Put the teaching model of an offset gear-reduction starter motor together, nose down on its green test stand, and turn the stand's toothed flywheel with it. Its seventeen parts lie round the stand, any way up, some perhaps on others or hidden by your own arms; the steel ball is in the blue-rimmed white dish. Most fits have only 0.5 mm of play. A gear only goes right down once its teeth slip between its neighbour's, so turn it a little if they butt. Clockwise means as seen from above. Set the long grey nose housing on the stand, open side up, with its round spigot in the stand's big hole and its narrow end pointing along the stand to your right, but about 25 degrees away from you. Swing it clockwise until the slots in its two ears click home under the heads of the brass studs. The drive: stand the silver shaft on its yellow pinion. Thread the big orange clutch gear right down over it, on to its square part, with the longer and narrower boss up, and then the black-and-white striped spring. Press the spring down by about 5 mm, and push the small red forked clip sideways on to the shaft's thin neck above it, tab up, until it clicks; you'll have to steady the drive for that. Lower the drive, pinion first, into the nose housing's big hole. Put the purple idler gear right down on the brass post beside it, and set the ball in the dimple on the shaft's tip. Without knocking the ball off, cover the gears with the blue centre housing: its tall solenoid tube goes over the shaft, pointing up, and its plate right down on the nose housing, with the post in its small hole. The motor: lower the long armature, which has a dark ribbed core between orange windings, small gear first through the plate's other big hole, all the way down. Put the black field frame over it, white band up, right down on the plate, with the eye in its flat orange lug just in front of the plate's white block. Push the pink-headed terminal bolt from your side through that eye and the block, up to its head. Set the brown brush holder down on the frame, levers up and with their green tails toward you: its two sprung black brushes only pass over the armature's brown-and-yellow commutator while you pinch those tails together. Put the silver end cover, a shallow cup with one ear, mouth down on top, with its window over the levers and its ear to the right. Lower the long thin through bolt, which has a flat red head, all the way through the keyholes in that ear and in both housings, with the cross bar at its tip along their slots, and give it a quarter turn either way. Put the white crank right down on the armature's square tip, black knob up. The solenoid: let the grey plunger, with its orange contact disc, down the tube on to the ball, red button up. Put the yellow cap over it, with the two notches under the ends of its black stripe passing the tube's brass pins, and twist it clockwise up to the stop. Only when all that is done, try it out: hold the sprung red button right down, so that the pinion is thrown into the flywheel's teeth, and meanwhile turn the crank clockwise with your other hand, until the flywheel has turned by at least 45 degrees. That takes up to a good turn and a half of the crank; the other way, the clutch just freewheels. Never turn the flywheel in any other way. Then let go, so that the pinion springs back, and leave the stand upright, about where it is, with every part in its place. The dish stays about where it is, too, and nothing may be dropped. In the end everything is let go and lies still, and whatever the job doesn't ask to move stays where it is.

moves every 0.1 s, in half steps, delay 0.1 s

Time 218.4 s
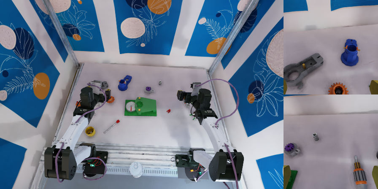C557 R575690383485546588599513510093 L440690385512541590599504486093

R501430382451502480500 L507438382442494505500
R503430380451502478500 L502438378444494505500
R502430376451502478500 L500436374444494505500
R504430374451502476500 L496436374444492505500
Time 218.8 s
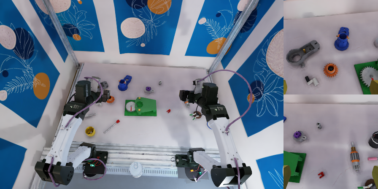C557 R573673369488560579599508509093 L443674371511559580599502484093

R506436376449504476500 L498438376442492505500
R512476405457506482500 L494474404454492506500
R517508431467508487500 L489506430466492506500
R520530453475508489500 L484530453474492505500
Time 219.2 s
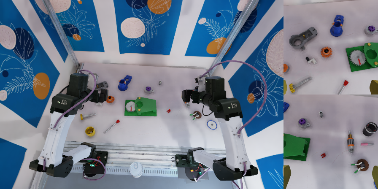C557 R571660357492572569599502510093 L445660358511572569599500485093

R515518471484504493500 L489518472484494503500
R509508482492504494500 L493506484492496502500
R507502488496502496500 L494500490
R506496492 L496496494
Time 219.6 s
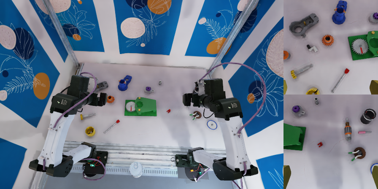C557 R573663353496578563600499508093 L443664354508578562599501487093

R502494496 L500492496
R502492498 L500492500
R500494500 L502496500
R498496500 L500498502
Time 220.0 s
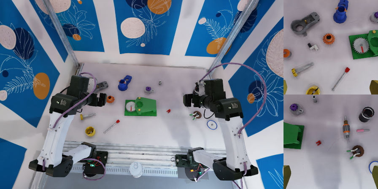C557 R574663352497578562600498507093 L443664354507578562599501488093

hold
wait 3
L501516526500516502500
L502532552500530504500
L504534554502532504500
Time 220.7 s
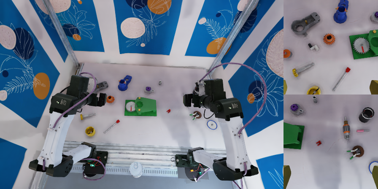C557 R574663352497578562600498508093 L441664355507579561599502486093

L505544562500538504500
L501548566500540504500
L493550568500536506500
L493558570498538506500
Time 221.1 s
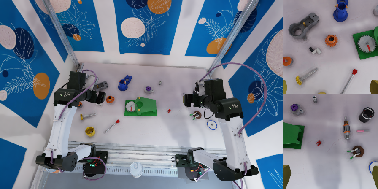C557 R574663352497578562600498508093 L439671363510581558597505477093

L493560568498538504500
L489562571498536504500
L496546550500530502500
L496546550498530502500
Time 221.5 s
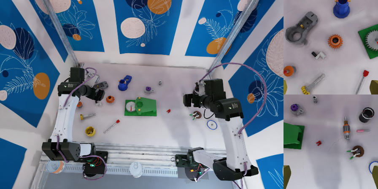C557 R574663352497578563600498508093 L435681373513585552593507465093

L492550552498530502500
L487562563494532502500
L485568567494532502500
L485562567496534502500
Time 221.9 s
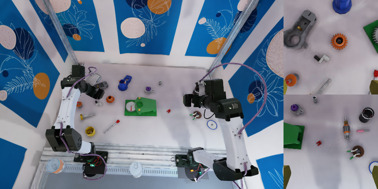C557 R574663352497578563600498508093 L432692381516589543588507454093

L485552567498534502500
L485548571498536502500
L485550569498536502500
L485554565496534500500
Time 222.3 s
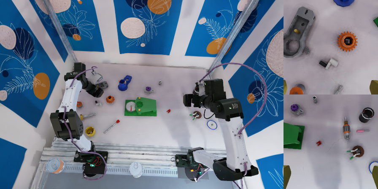C557 R574663352497578563600498507093 L429701390517591537582507444093

L485556559494534500500
L483558561492534500500
L482558555490534498500
L484564549486532499500
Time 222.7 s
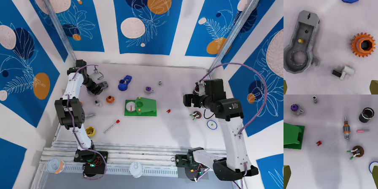C557 R574663352497578563600498507093 L425710401518593531574508433093

L484568541482532499500
L485568533480532497500
L485564531482528497500
L485558523482524497500
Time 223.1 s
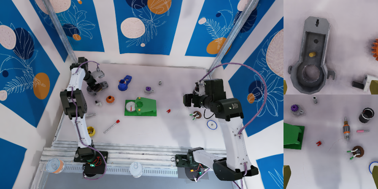C557 R574663352497578563600498507093 L422719413518595525564508423093

L489550517484520497500
L494538498486514495500
L494536492484512495500
L494534490484510495500
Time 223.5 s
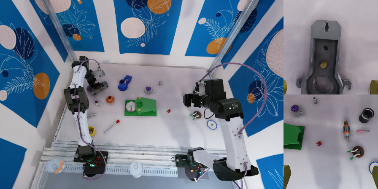C557 R574663352497578563600498507093 L420724419519596521557507418093

L492534498486510495500
L492540490484508495500
L493538486484508495500
L493534484484508495500
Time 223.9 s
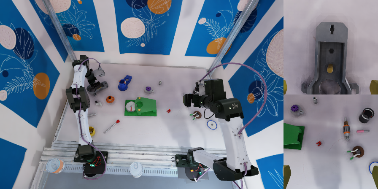C557 R574663352497578563600498507093 L419727423519596520555507416093

L493532484486508495500
L491534486486506497500
L493532482484506495500
L495530480486504495500
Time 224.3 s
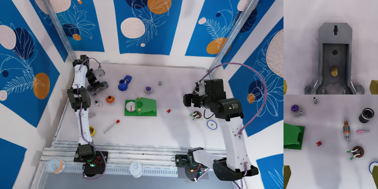C557 R574663352497578563600498507093 L419728425519596520553507415093

L497528474484504495500
L497526468484502495500
L497526470484502495500
L497526472486502495500
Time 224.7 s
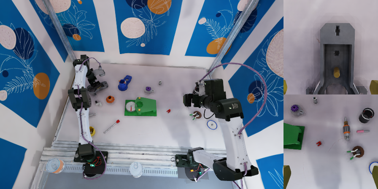C557 R574663352497578563600498507093 L418728425519596519552507415093

L497524476486502495500
L499522480490502494500
L503514488494502496500
L506502496
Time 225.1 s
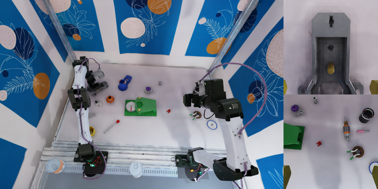C557 R574663352497578563600498507093 L417732422520597513552501415093

L508492504
L506490506
L506488506
L506490504
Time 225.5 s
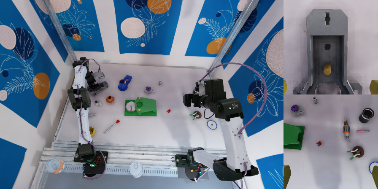C557 R574663352497578563600498507093 L417733422520597512552499414093

L504490504
L504490506
L502484510
L500484510506500500500
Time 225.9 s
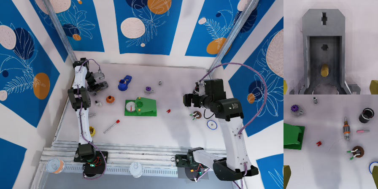C557 R574663352497578563600498507093 L418734421522597510552498414093

L498484510
L498484508
L500490504
hold
hold
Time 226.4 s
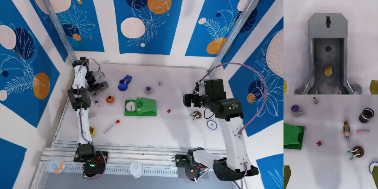C557 R574663352497578563600498507093 L418732422522597513552500414093

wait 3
L506516504
L510532506
L510542508
L510542510502498500500
L513534513
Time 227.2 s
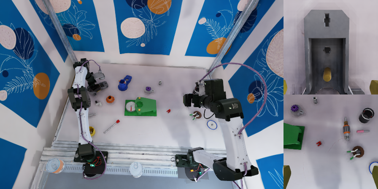C557 R574663352497578563600498507093 L418736422522597512552499414093

L512524509
L511516512
L508512510
L508516506
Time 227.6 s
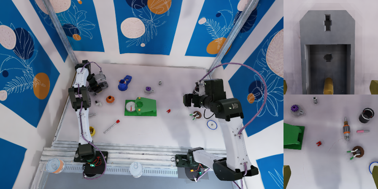C557 R574663352497578563600498507093 L419740423522597513551500414093

L510520504
L512522501
L512518503
L510514502
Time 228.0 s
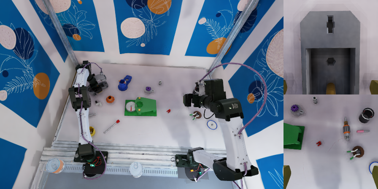C557 R574663352497578563600498507093 L419742424521597514551501414093

L508512500
L508510498
L508510496
L508510496
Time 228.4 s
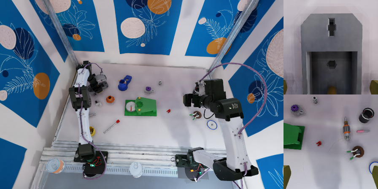C557 R574663352497578563600498507093 L419743424521597515551502414093

L508508496
L506506498
hold
hold
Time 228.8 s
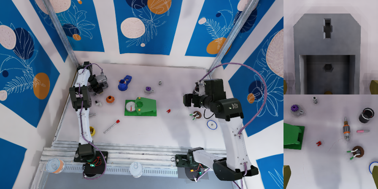C557 R574663352497578563600498507093 L420744424522597513552500414093

hold
hold
hold
L498500498500500502460
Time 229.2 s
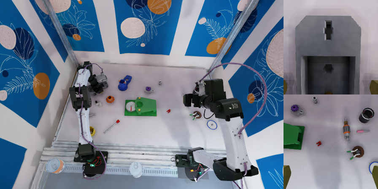C557 R574663352497578563600498507093 L420744424522597514552501415093

L498500498500500502460
L498500500500500502469
L498500500500500500489
L498500502500500500490
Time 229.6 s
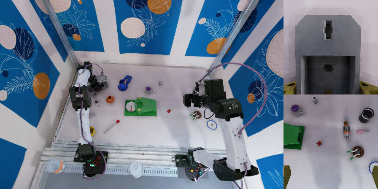C557 R574663352497578563600498507093 L420744424522597514552501415054

L498500502500500502490
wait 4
L501476486494500500490
L505454472486500499490
L523422477492500496490
L541406482498498496490
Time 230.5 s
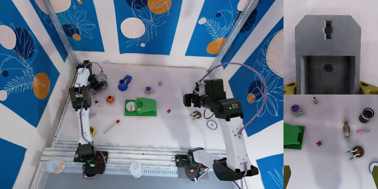C557 R574663352497578563600498507093 L420736424521597515552502415054

L571414469498498492490
L594404460500500492490
L610394453504500490490
L618398449503500488490
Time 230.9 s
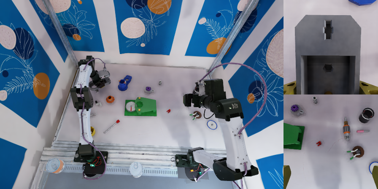C557 R574663352497578563600498507093 L430726422522596515552502414054

L606426451501498488490
L594454458499498486490
L584472464499496486490
L557484479499496488490
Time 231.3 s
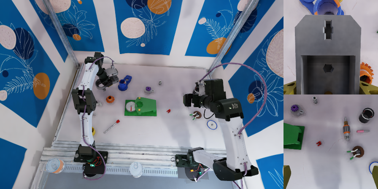C557 R574663352497578563600498507093 L447713414525595517550502413054

L561480487505496488490
L570476489509498488490
L585474480509498488490
L572474489509500488490
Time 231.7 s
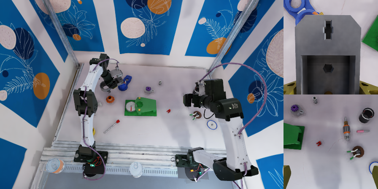C557 R574663352497578563600498507093 L457712410527595516551500414054

L572478489509500488490
L570486489509498488490
L579492480507498488490
L565488487509498488490
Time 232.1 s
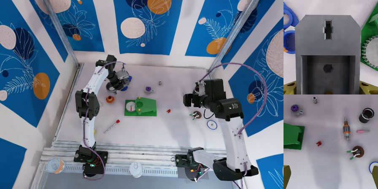C557 R574663352497578563600498507093 L468711406529594517550500413054

L572486489511500487490
L572486489511498487490
L581488484509498488490
L568488489510498490490
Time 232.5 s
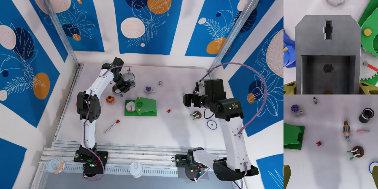C557 R574663352497578563600498507093 L479710401532593518549500413054

L568488489510498490490
L568488489510498490490
L575488487512498489490
L564488491512498491490
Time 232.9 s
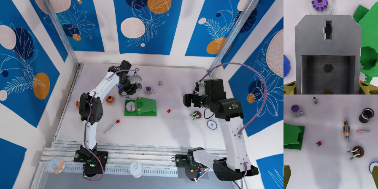C557 R574663352497578563600498507093 L490710397535592518547499412054

L562490491512498491490
L558492495512496491490
L564496493512498491490
L574496489512500491490
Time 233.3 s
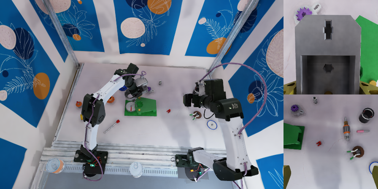C557 R574663352497578563600498507093 L501711392537591518546499411054

L556494497512500491490
L544506502510498492490
L532516507510496494490
L530522505508498496490
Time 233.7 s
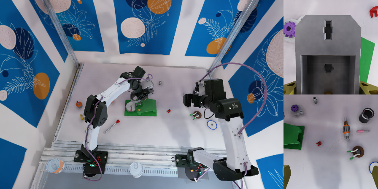C557 R574663352497578563600498507093 L510712388540590518544499410054

L532518503510500496490
L532512507510500494490
L524514509510498494490
L521512513510498494490
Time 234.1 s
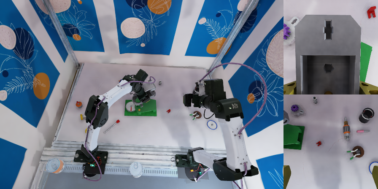C557 R574663352497578563600498507093 L513715386540590518543499410054

L521512511510498496490
L523508511510500496490
L524508509508500496490
L519510511508500496490
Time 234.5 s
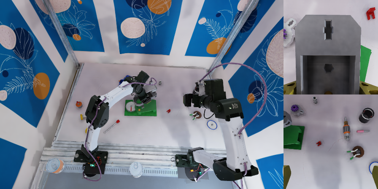C557 R574663352497578563600498507093 L516716385541589519543499410054

L513510513506498496490
L509510516506498496490
L507510516506498496490
L507510516506498498490
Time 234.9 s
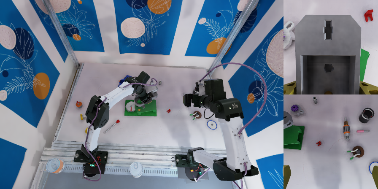C557 R574663352497578563600498507093 L516716385541589519543499410054

L507510516506498498490
L507508514506498498490
L505508512
L502506506
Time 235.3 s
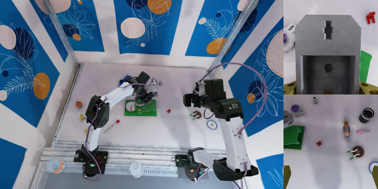C557 R574663352497578563600498507093 L517717386542588521544501410054

L502504504
L500504502
L500504500
L498506498
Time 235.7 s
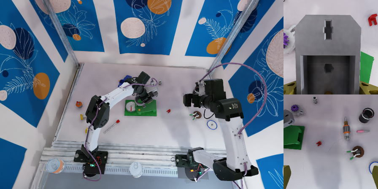C557 R574663352497578563600498507093 L517717387543588522544502410054

L498506498
L498506498
L498504498
L500504498
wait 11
L496510502
L496520502500502498490
L494526504
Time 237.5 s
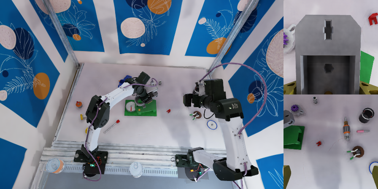C557 R574663352497578563600498507093 L517718387542588522544501410054

L496518506
L501508512504502494490
L505504514506502494490
L503508512504502494490
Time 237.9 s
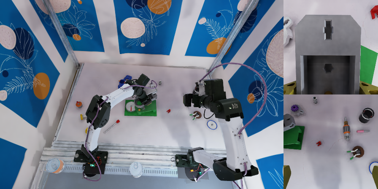C557 R574663352497578563600498507093 L516722386541589521544500410054

L503510512504502494490
L503510512504502494490
L502506510504504494490
L502500510504504494490
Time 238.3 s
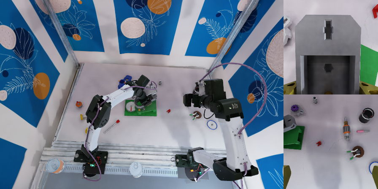C557 R574663352497578563600498507093 L516725386541589521544501410054

L502496510504504494490
L502494510502504494490
L502496510502504494490
L502496508502504496490
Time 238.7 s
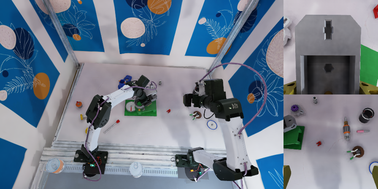C557 R574663352497578563600498507093 L516725386541589521544501410054

L502494508502504496490
L502494506
L502494504
L504494504
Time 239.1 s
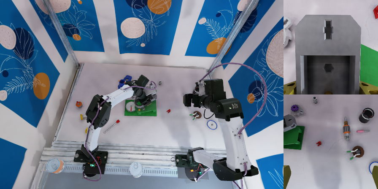C557 R574663352497578563600498507093 L516725387543588521543501410054

L504496502
L502496502
L502494502
L502494502
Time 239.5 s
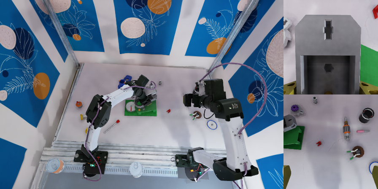C557 R574663352497578563600498507093 L516725387543588520542500409054

L502494502
L502494502
L502494502
L502494502
L502494502
L502494502
L500496502
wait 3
L498510500
L498522502500498500490
L494530500498498502490
